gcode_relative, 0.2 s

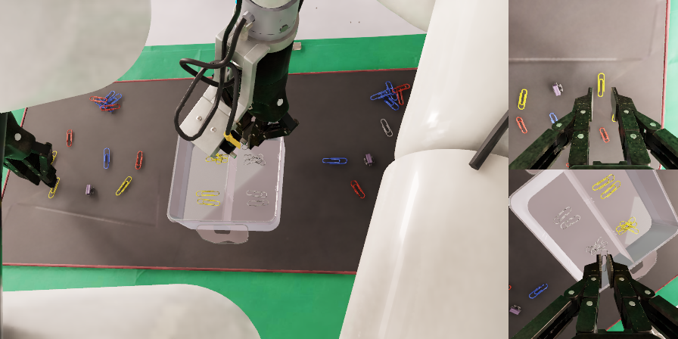R 425 -40 72, 0 24 -97, 60 78 19, 7. L 391 255 40, -1 0 -100, 19 98 0, 20. Camera 4 -205 865, 42 18 -89, 5 -98 -17

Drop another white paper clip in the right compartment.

T1 G91 G1 X0.4 Y0.1 Z-0.3 A0.0 B0.0 C0.0 S0.0
T2 G91 G1 X0.0 Y0.3 Z-1.0 A0.0 B0.0 C0.0 S19.9
